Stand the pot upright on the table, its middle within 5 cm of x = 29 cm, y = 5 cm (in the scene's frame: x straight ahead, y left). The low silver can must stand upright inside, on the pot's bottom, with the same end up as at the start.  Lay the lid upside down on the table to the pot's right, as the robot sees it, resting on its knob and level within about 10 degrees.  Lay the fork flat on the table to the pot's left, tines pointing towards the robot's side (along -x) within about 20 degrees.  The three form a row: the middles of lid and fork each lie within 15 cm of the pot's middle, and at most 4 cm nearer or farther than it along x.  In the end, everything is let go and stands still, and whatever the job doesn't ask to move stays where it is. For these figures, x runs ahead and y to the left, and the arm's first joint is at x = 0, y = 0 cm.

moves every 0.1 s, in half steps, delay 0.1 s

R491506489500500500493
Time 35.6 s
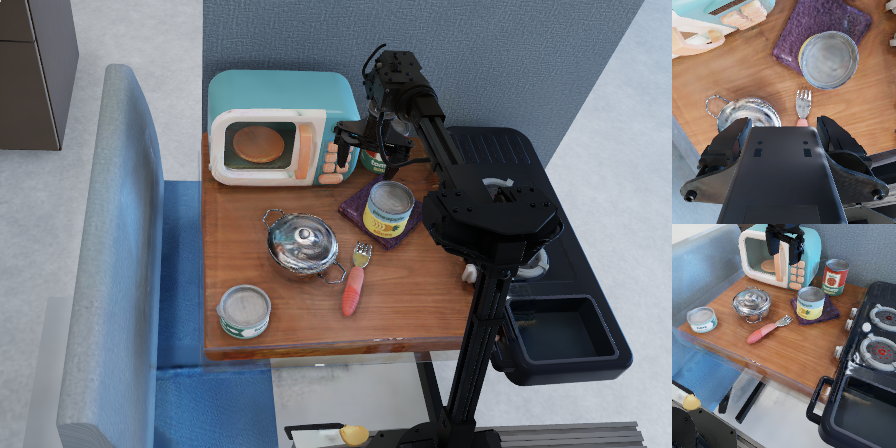C550 R536650398500600505402499519052

R477512477502500501493
R463536451499498502477
R446548430499494502480
R435562411494494501469
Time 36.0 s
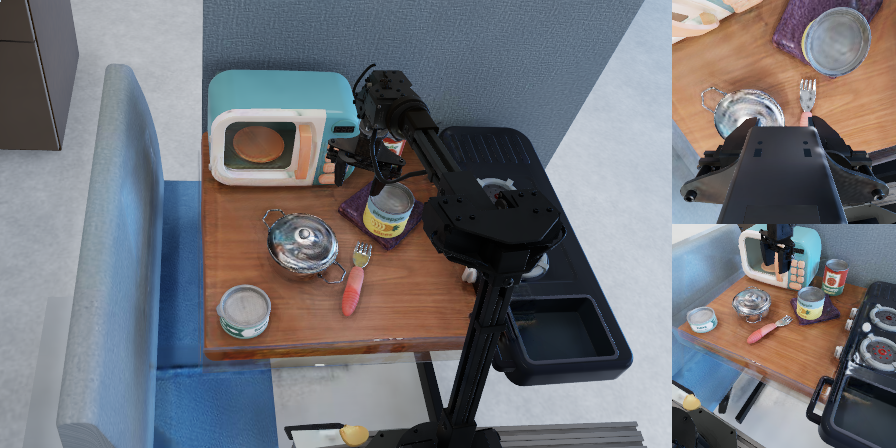C550 R532657390501600503402500521028

R430570403496494499478
R434566408497492501484
R437560415496492499495
R455544438496494499500
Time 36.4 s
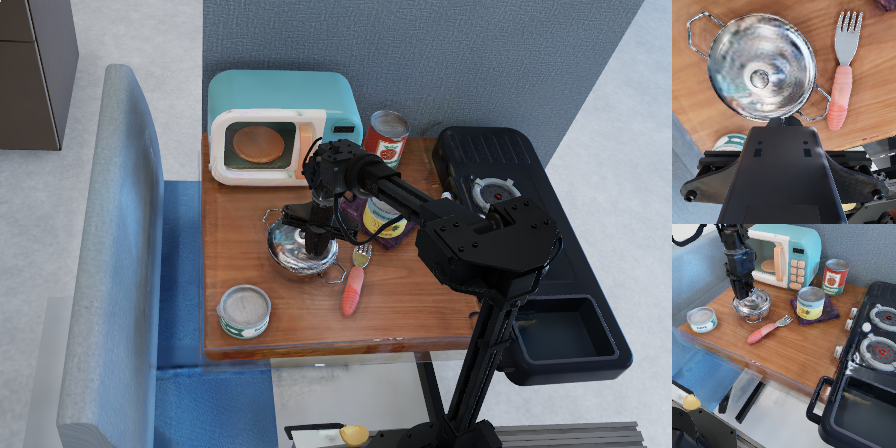C550 R520671373502600500402502520000

R471534457496494499500
R486520478
R492508490
R495502497
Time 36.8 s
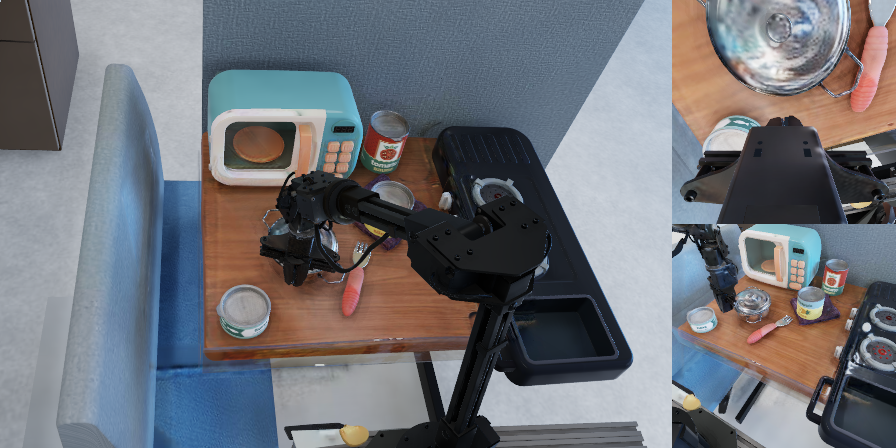C550 R517674368503600499402503518000

R495500497
R495500497
R495502497
R497500498
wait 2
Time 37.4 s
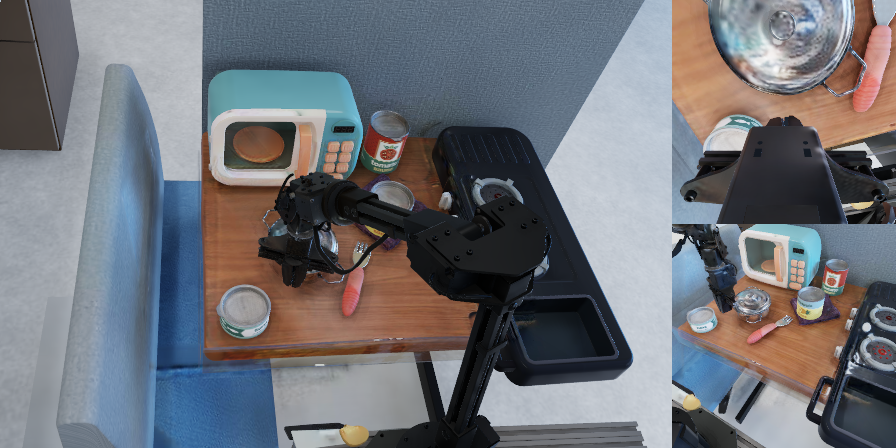C550 R516675368502600499402503517000

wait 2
R498512499
R497524498499498502500
R499526512501500503500
R505526525501504503500
R510516528497504501500
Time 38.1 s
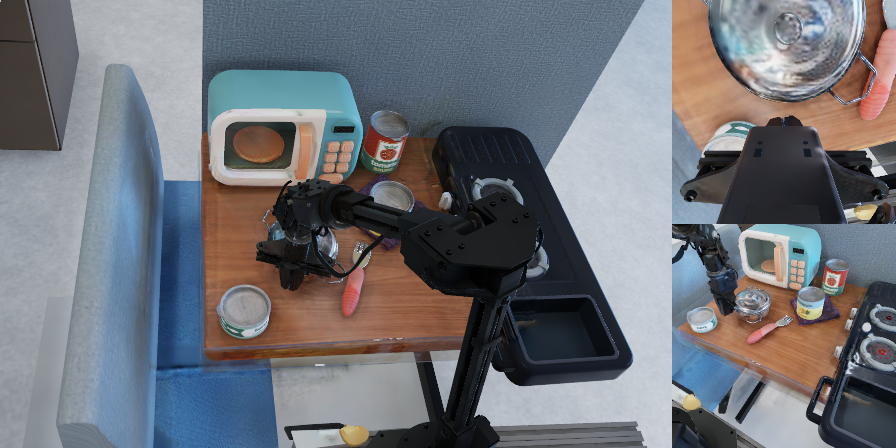C550 R516679369502600500401502516000

R514506529
R512500537
R511498538
R511500534
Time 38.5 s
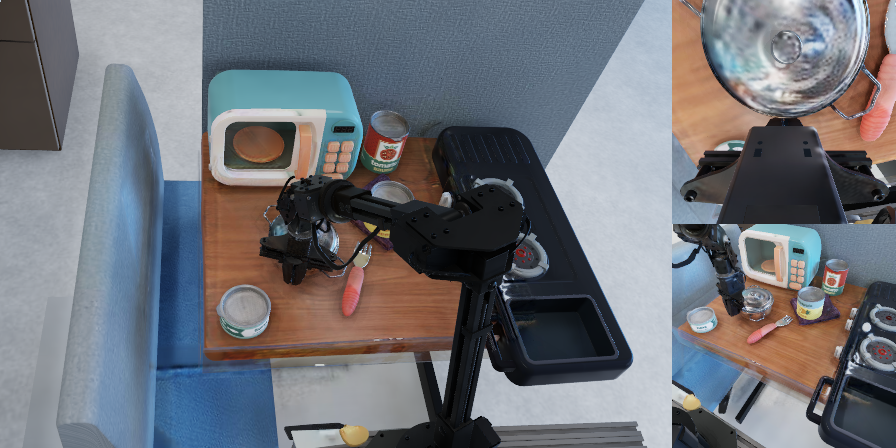C550 R517680374502600500401502516000

R509498530
R507498522
R504498512
R500490493
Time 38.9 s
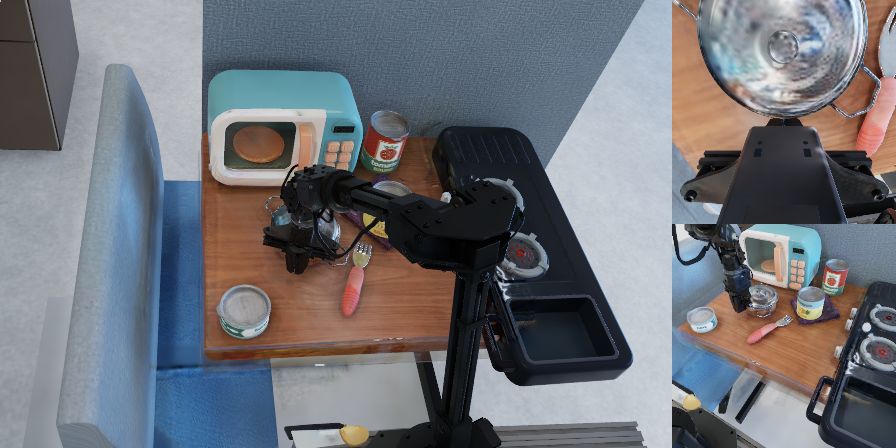C550 R518681377502600500401502516000

R495482482
R497486486
R499490494
R499496497
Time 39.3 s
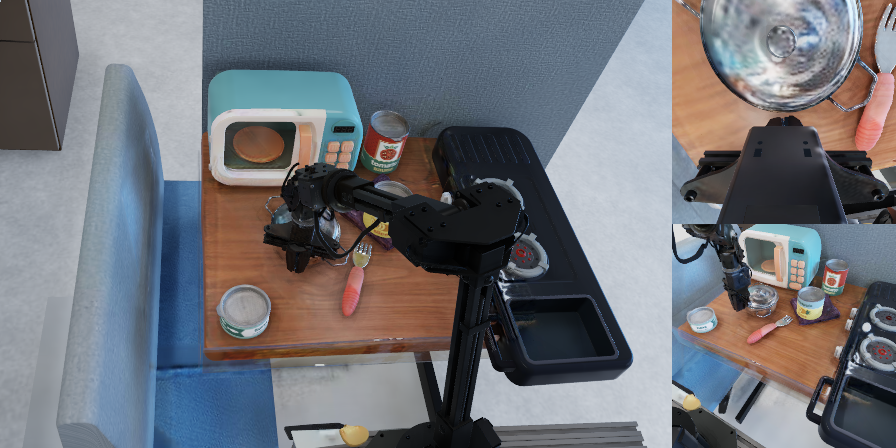C550 R518679377501600501401501517000

hold
R499498497
R499498497
hold
hold
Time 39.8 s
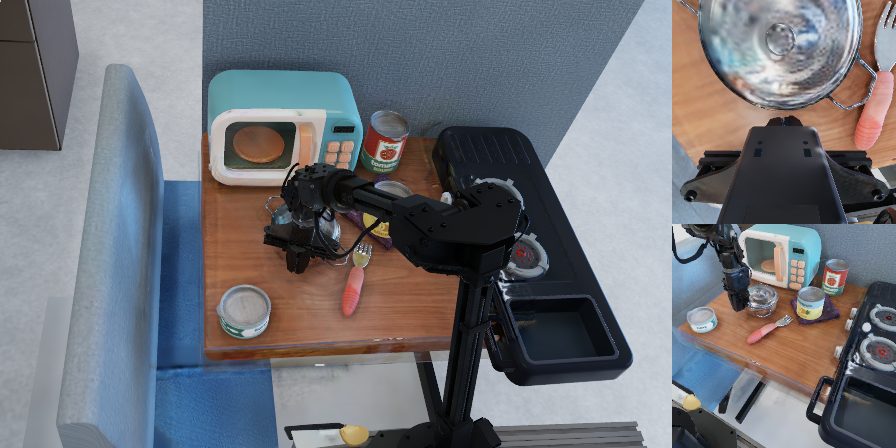C550 R518679377502600500402502517000

hold
R498484503
R494468506502500501500
R504458529503518499515
R518452553502538497515
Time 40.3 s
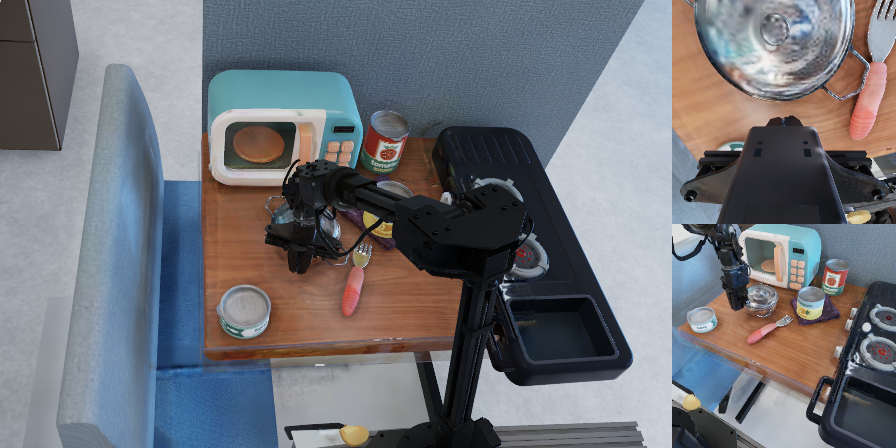C550 R518675376503600497403503522003

R518462577503558499533
R522478594502578501524
R522494575500558500513
R518502548500534500500
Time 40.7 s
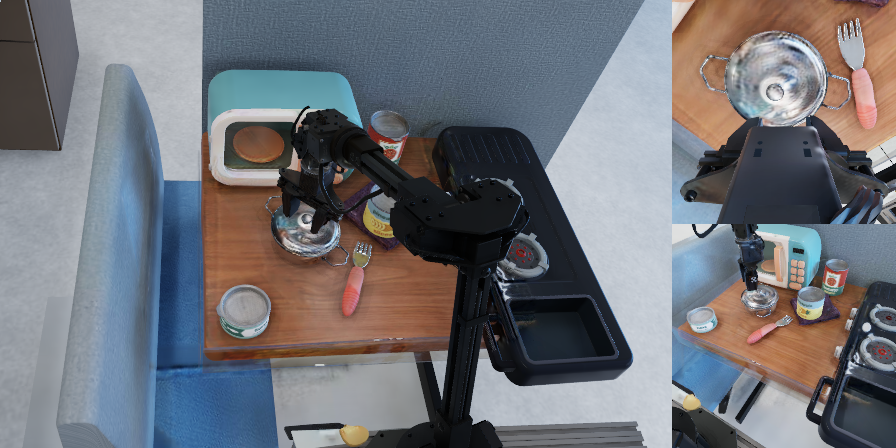C550 R519667391502600499421502561036

R511500524498518499500
R507500512
R507502507
R506502509
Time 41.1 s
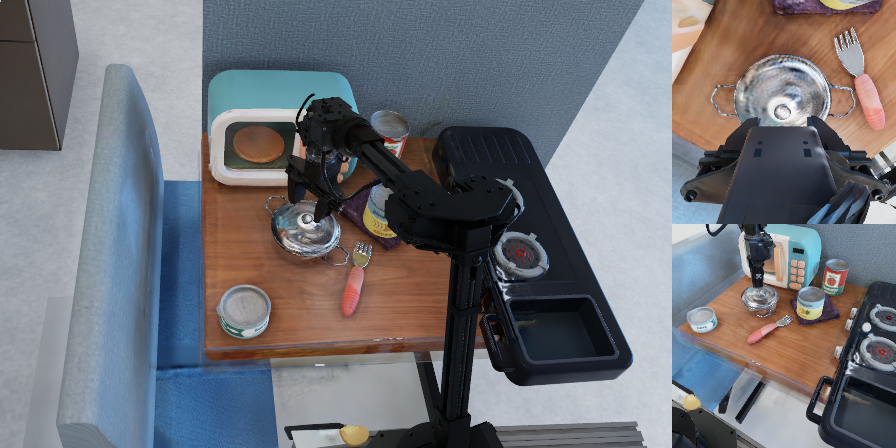C550 R519667393502600499425502566036

R506502509
R507502507
R507502504
R504500505
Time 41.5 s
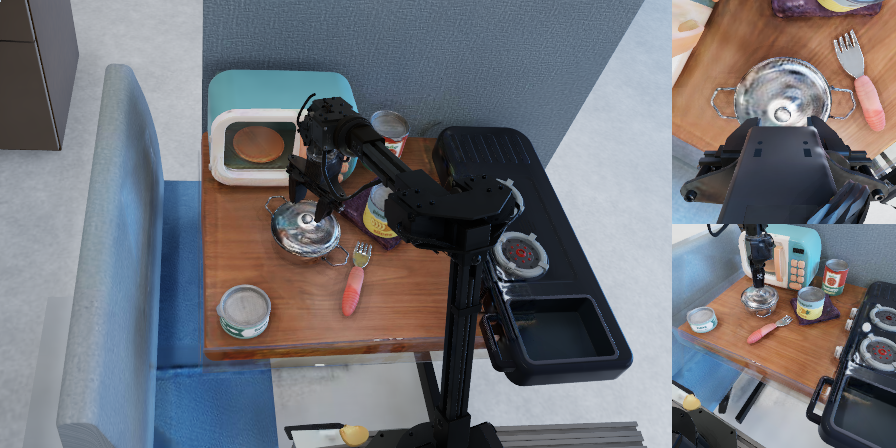C550 R520667393502600498426502567036

hold
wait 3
R495512497500498500500
R493522493
R493530493500496500500
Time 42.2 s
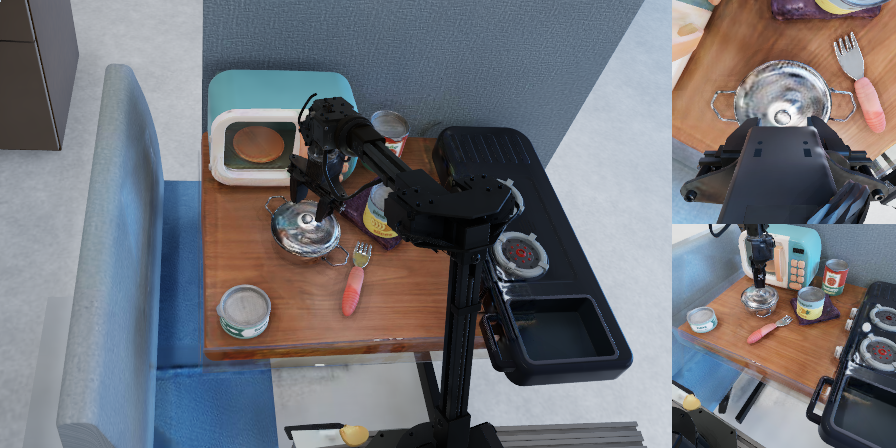C550 R520668394502600498426502567036

R493532496502492501500
R496530495
R497524493
R496514495500498500463
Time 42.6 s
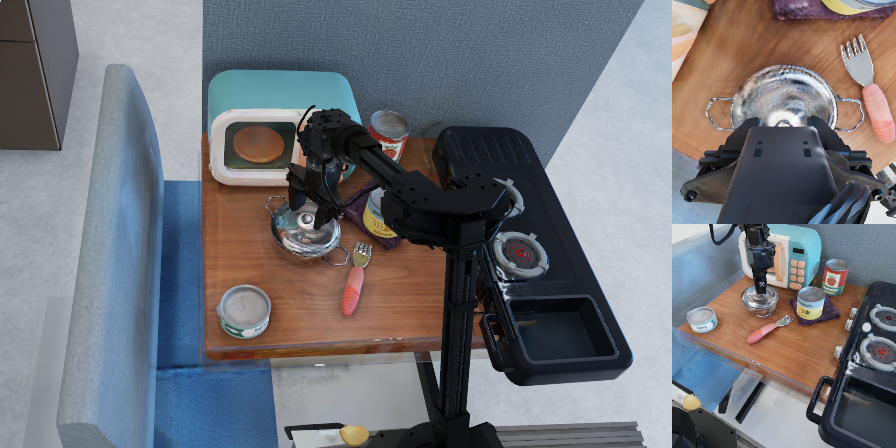C550 R520673394502600499426502567036

R495508497500498500463
R495506497500498500478
R496504495500498500483
R496504495500498500483
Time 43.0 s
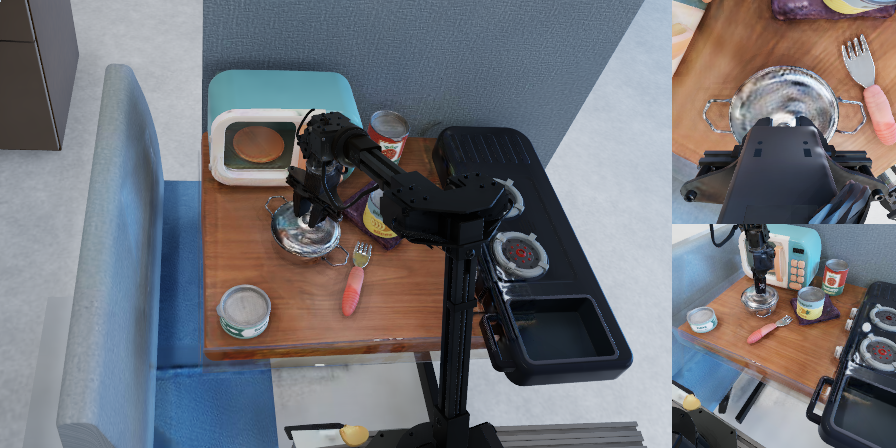C550 R520673394502600499426502567017

R496506495500498500483
R496490499
R494476501502498501490
R496480499
R494488501
R496494499
R497492498
R497492498
R496494499
R497494501
R498494499
R498496499
hold
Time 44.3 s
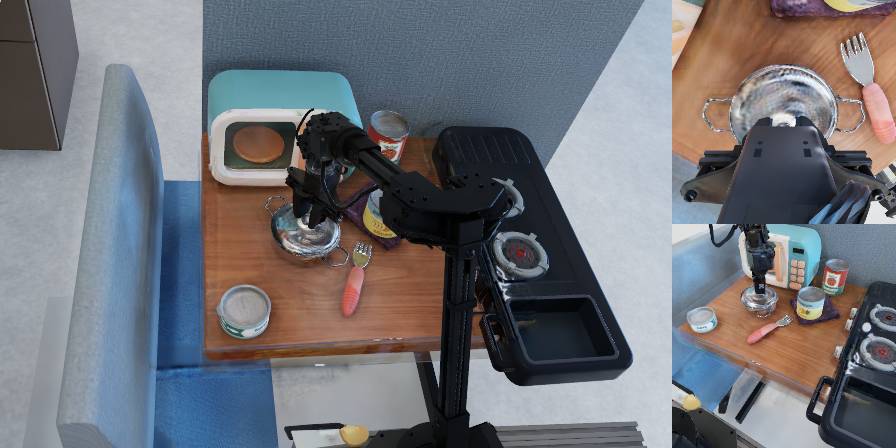C550 R520673393502600499425502567017

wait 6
R509488501501500498490
R518474505502502497490
R537484503
R554498502
R549516502500504500490
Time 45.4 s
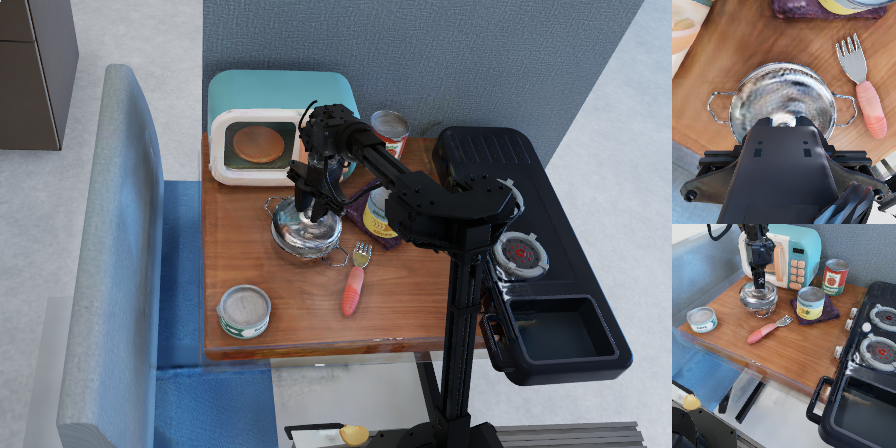C550 R523669393502600499424502565017

R537532498494508501490
R521532497496506499490
R513530499
R510522499
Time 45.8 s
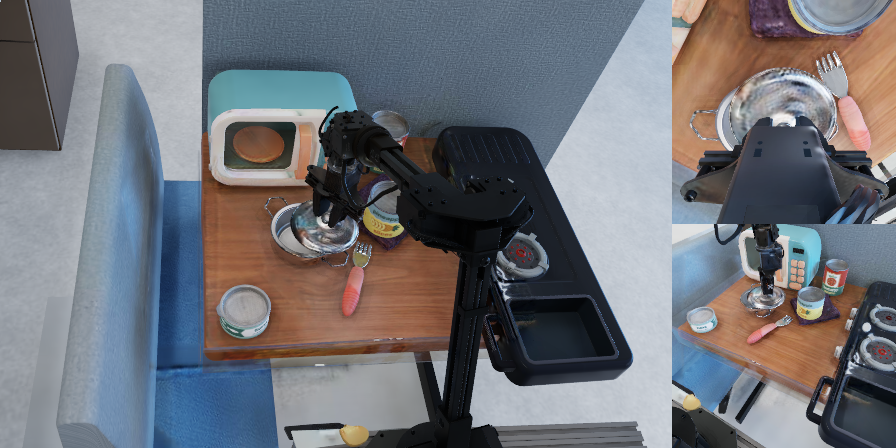C550 R527672393501600500425501566017

R510516499
R510512499498502499519
R510510499500502500519
R509510501500502500515
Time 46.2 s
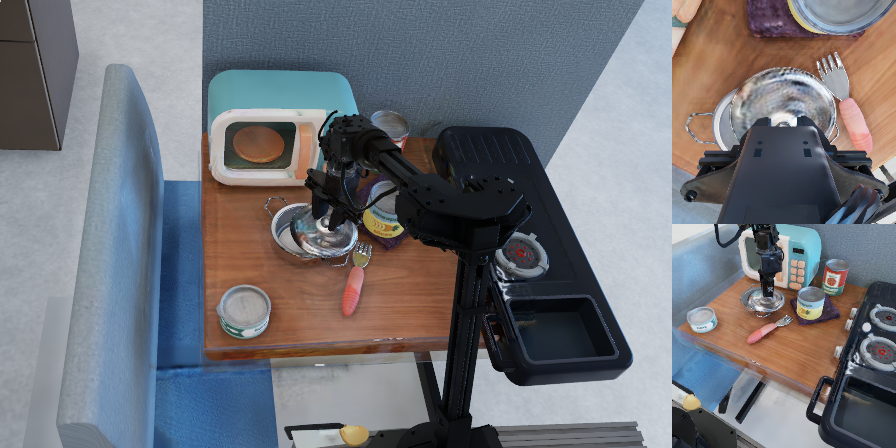C550 R527673393501600499425502566032

R510510499
R507506500
R506506499
R502504501
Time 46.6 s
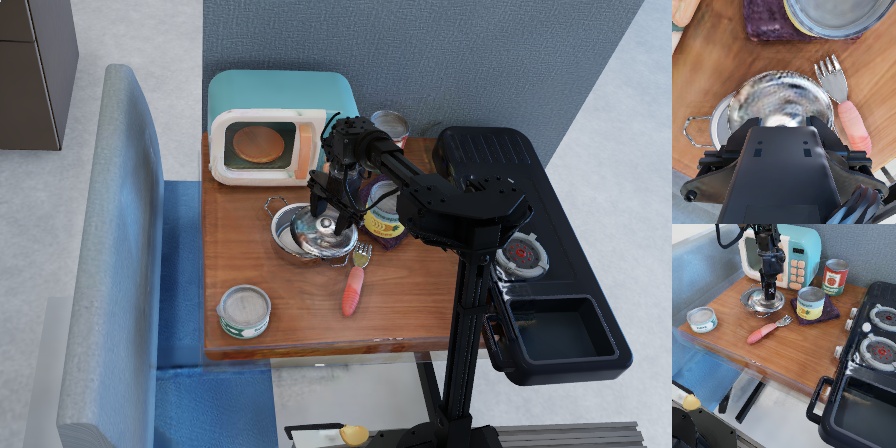C550 R528673393502600499425502566034

R501488503
R498472506502500501500
R498476506
R498486503
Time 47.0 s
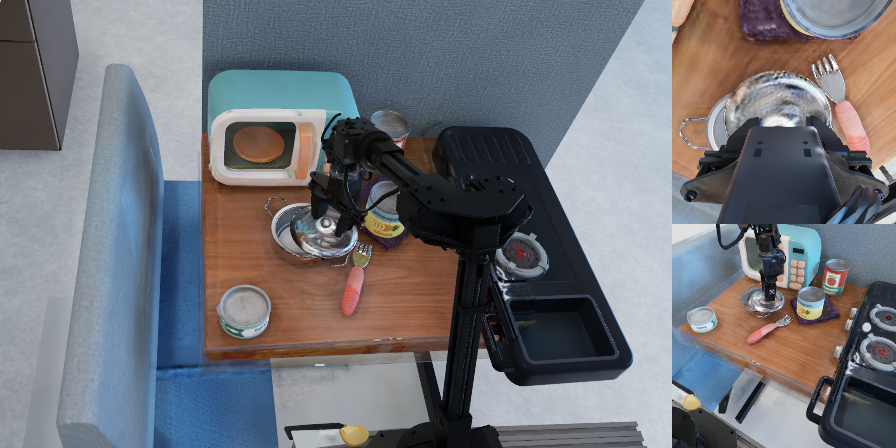C550 R528673392502600498425503566034

R498490503
R499492502
R498490503
R498490503
R499492502
R500496500
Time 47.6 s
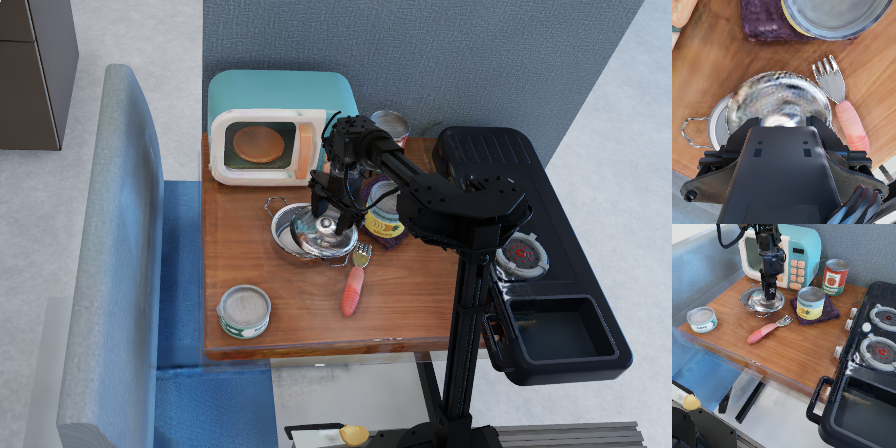C550 R528673393502600498425503566034

R499496502
hold
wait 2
R500486500
R500474500
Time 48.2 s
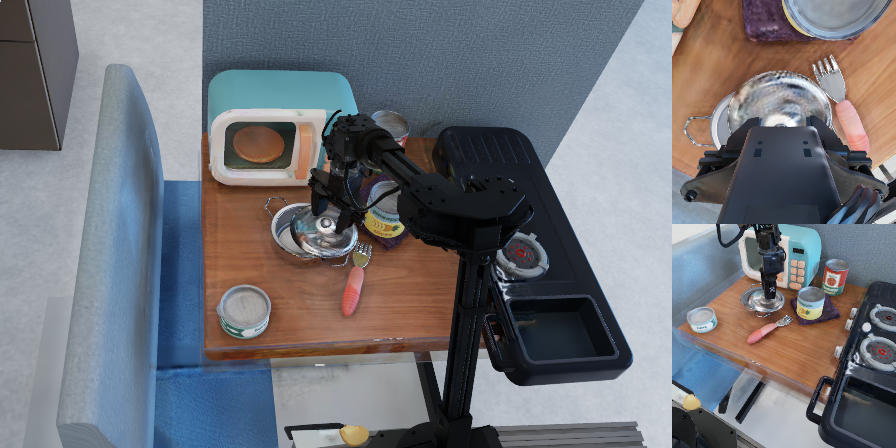C550 R528672393502600498425503566034

R500440500
R503416499500504500500
R507396504500532514500
R512390503497558527500
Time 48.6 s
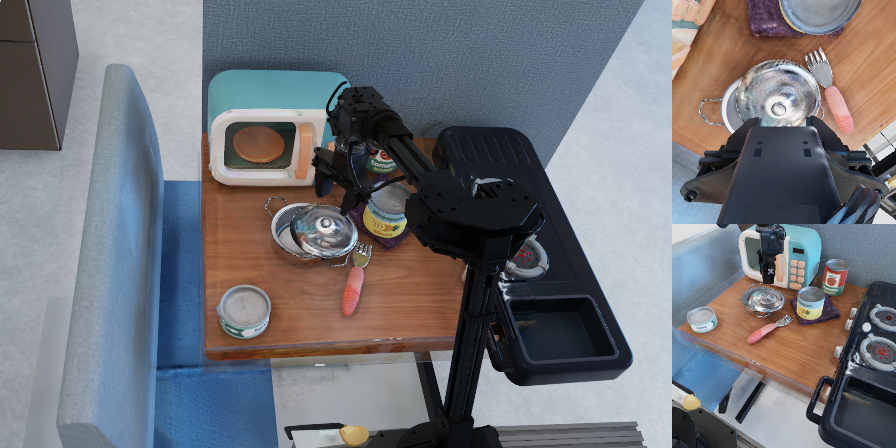C550 R527656392497600496431501573034

R525410502491576535506
R529430503486584539506
R532452499476584539507
R533466498471582540505
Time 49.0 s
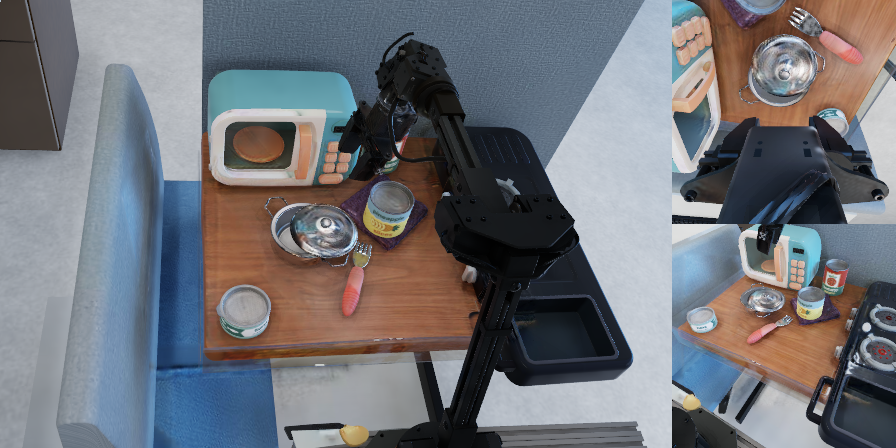C550 R530640392467594495485500599041

R529486500460578538506
R531500501451576537500
R529518500443570539500
R530526498437566540500
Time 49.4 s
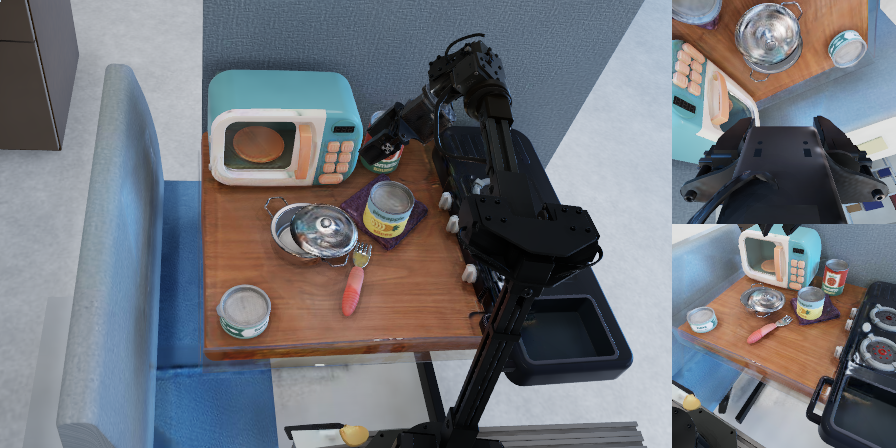C550 R534634393438579497535531588046

R528544497430560540500
R527552499428558539500
R526562498425554541505
R524570497423552543505
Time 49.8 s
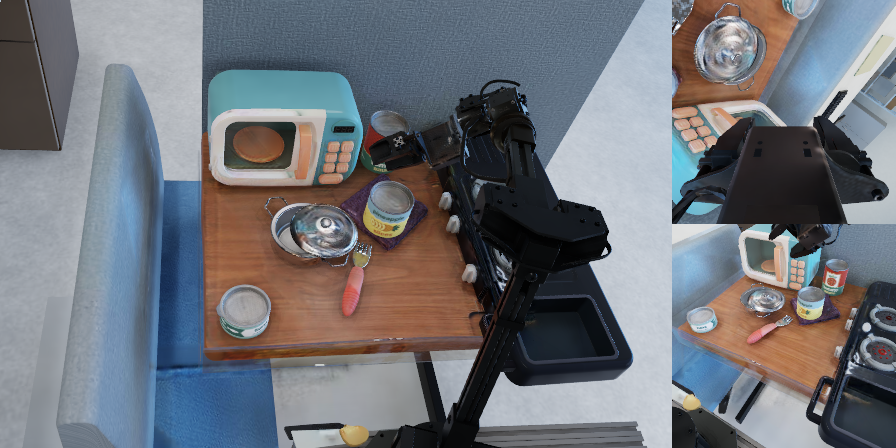C550 R538641394416554495547578542048

R522598500435546536500
R519622501448538528500
R505624496468520515500
R494614494488504504500
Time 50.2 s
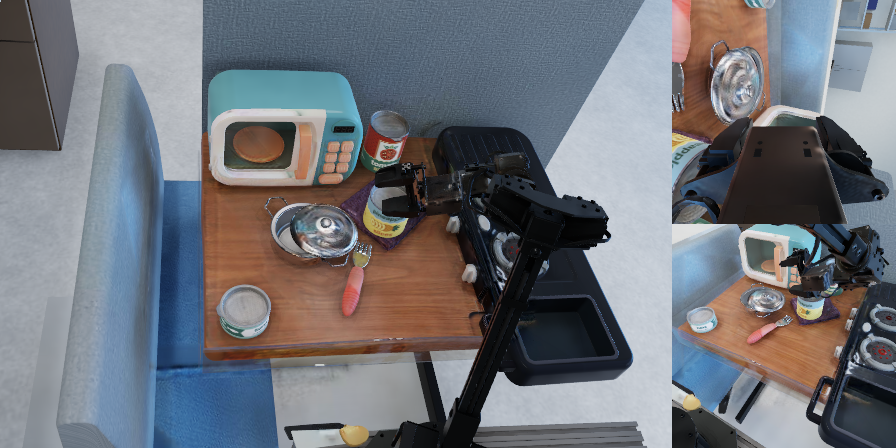C550 R541661395406534502534594501050

R494578498496498499500
R497550501498498499500
R497526501
R495516497
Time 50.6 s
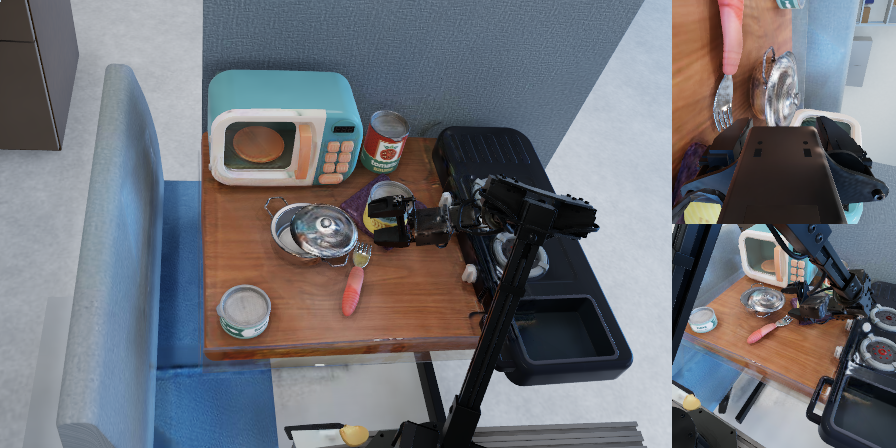C550 R541671394405533501533595501050

R497510498
R496510499
R496510499
R497508498
R497506498
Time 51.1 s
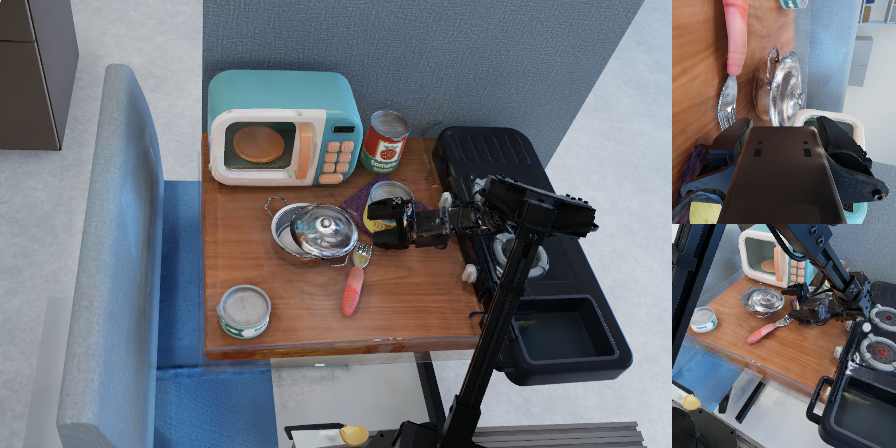C550 R542672394406533502533594500050

R497506498
R497504498
hold
hold
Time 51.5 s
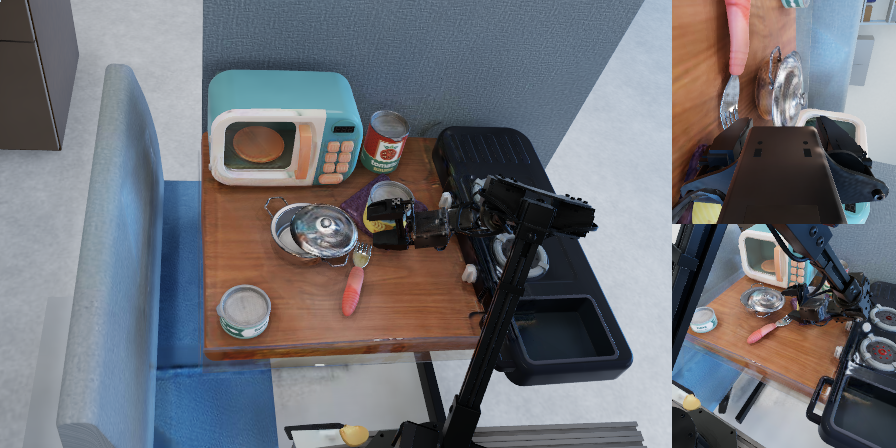C550 R541672394406533501533594500050

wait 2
R488498497
R474496495
R463498494
R457502493
R463498494
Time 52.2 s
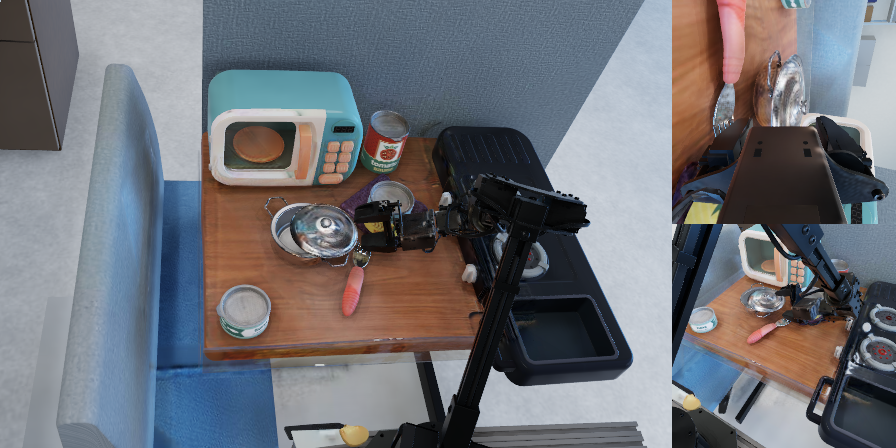C550 R535674394406534501534594499050

R470498494
R484496499500502500460
R494496498500502500460
R498494499500502500463
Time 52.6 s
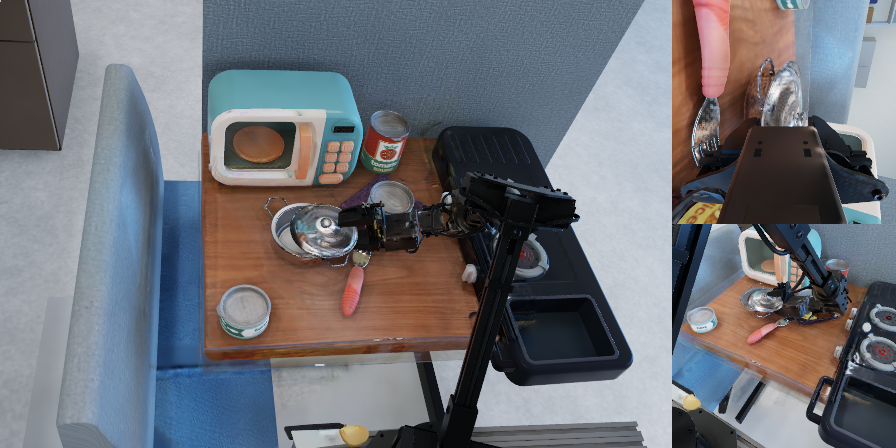C550 R531674393406534501534594500019

R500494500500500500481
R499498497498500499487
R502500497498500499487
R502500497500500500487
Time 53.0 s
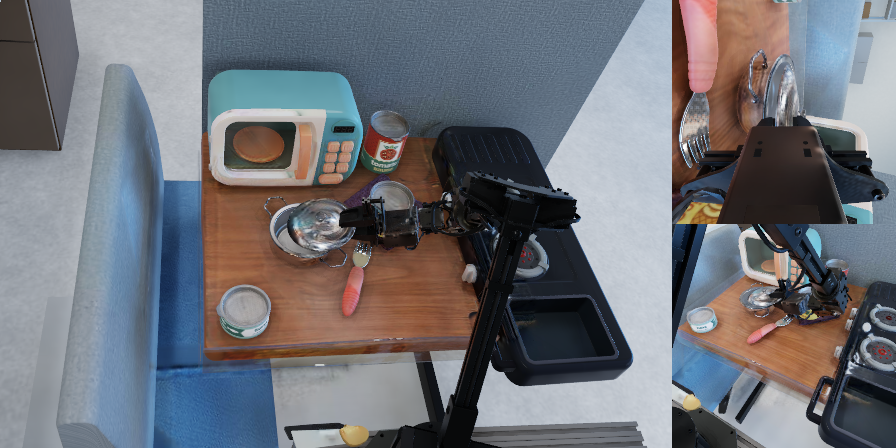C550 R531672394405532503532595500013

R500496493497498501490
R499490490494496501490
R500492493
R502496497
hold
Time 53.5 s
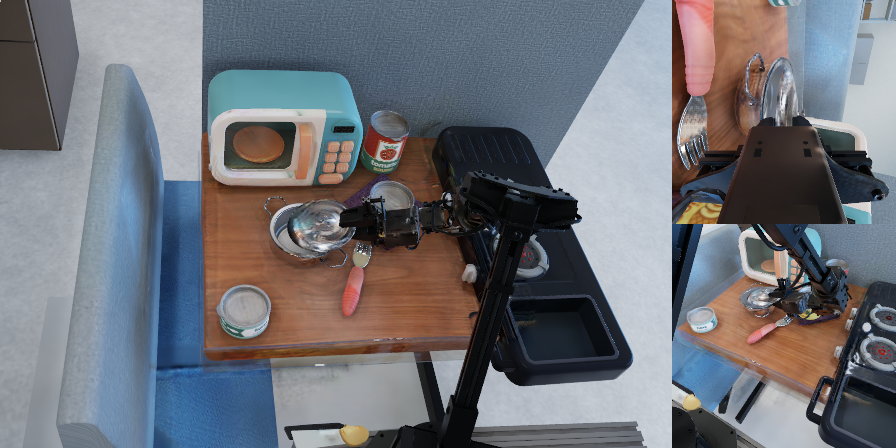C550 R531672394406533502533594500013

hold
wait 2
R501486498
R500474500
R504450505503502499490
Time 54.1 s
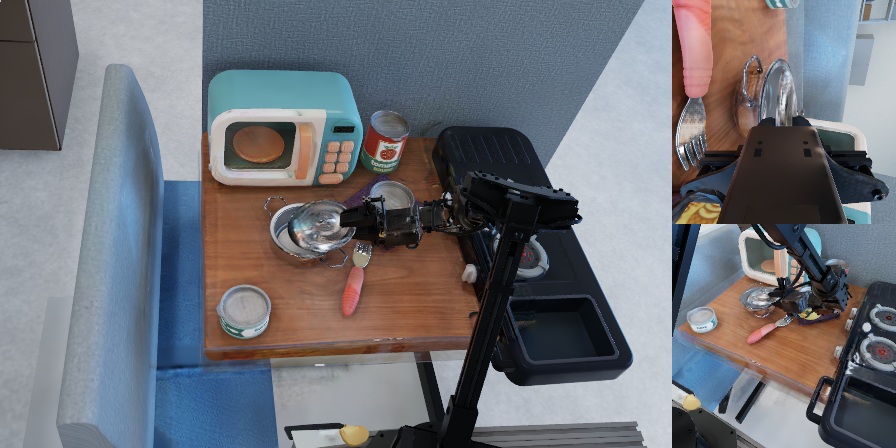C550 R531670394406533502533594498012

R511434509506502499490
R508438503534480489490
R503446495560456478490
R509456494570444475490
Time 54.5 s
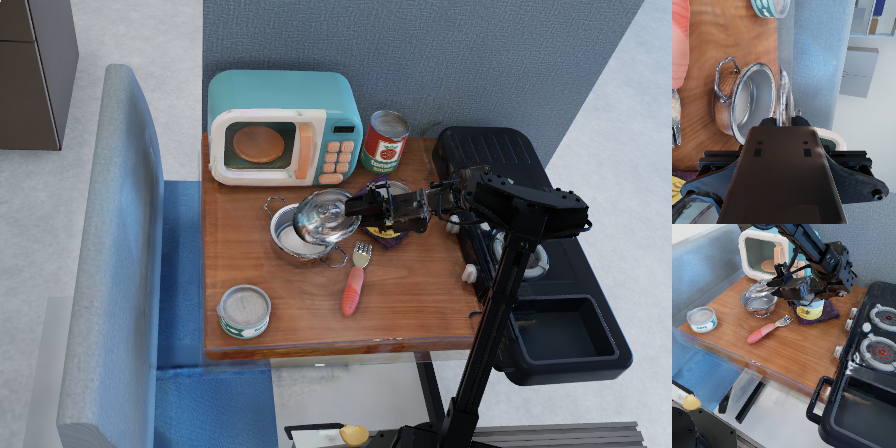C550 R532662392410542495541589519011

R511460495575438473490
R509466494573434474490
R507464493569430476490
R506464494568428478490
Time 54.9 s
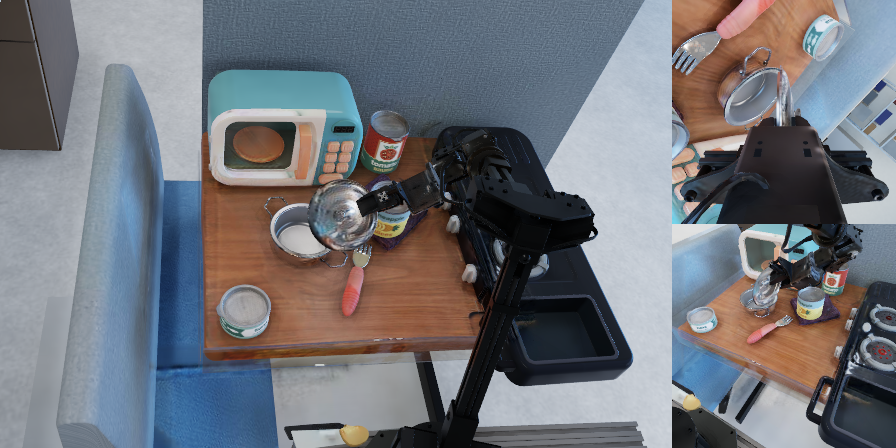C550 R536657388427565482531556577011

R506464494565426478490
R508464496563424477490
R507466500563422477490
R506468499557418476490
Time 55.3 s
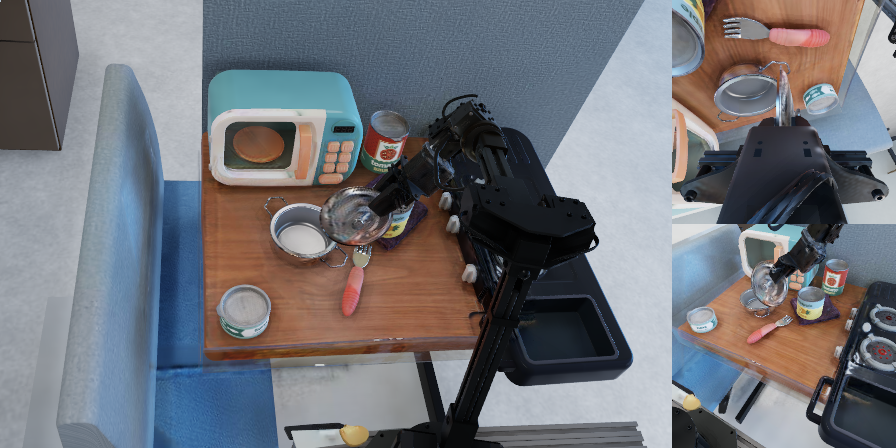C550 R539653385451585479483515597011

R507468497553416475490
R504472493544414477490
R504480486536412476490
R506484487529410474490
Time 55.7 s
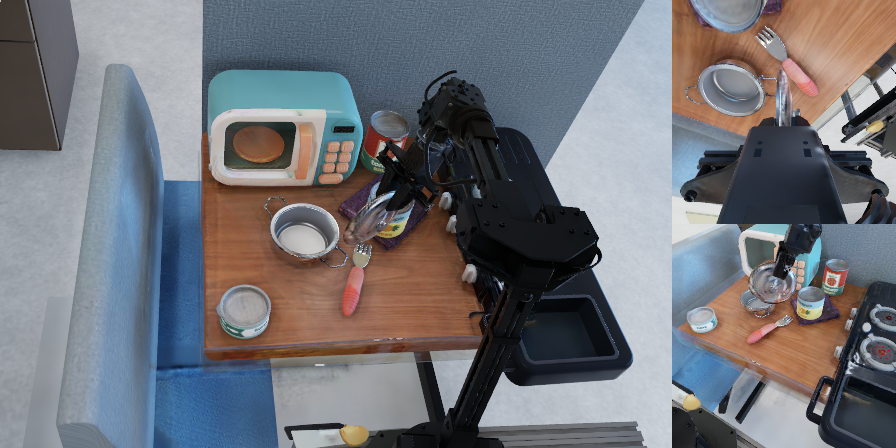C550 R544649383480597486427495568011

R507484490526408472490
R507488490517408471490
R505492489510406471490
R502496489503406471490
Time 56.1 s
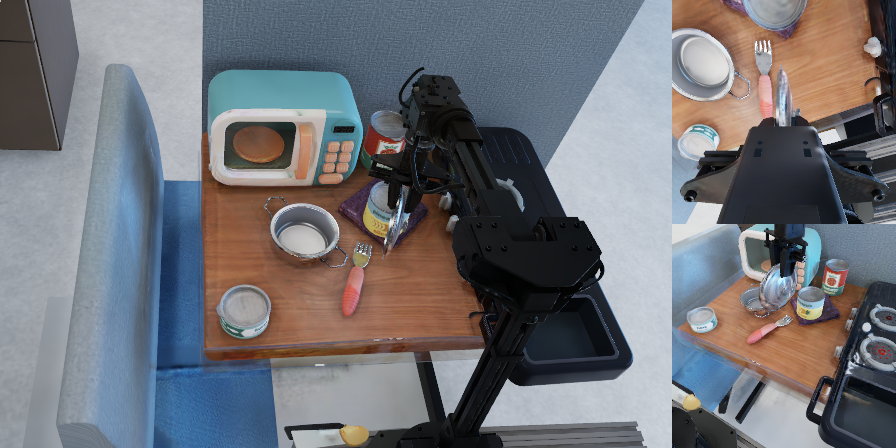C550 R548648381510599494401510505011

R505498489498408467490
R505502489489408466490
R503506488484408466490
R504508491479410467490
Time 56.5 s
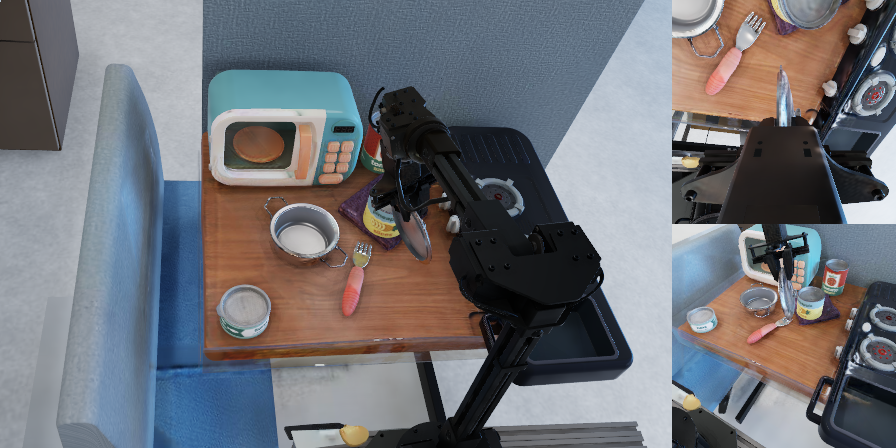C550 R551649380537593502426530440011

R504510491473412465490
R504518491467414463490
R505524489461416462490
R505526489455420463490
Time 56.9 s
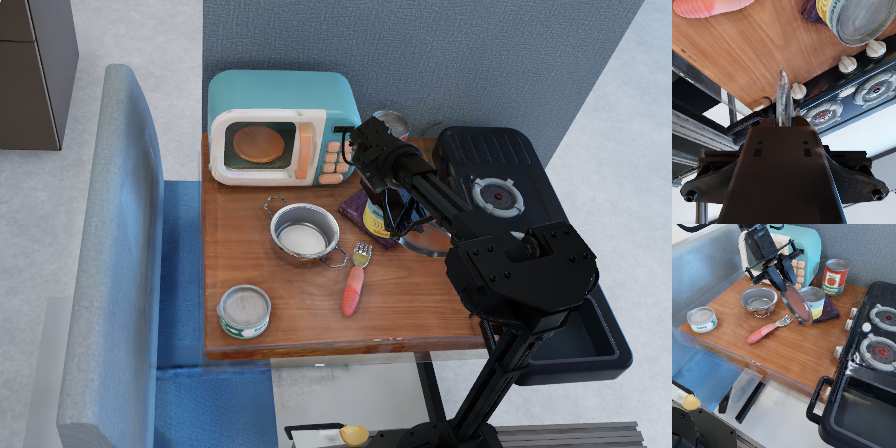C550 R554652379558581510487521403011

R505526489453422462490
R504526491451422462490
R504528491449424461490
R504530491447426460490
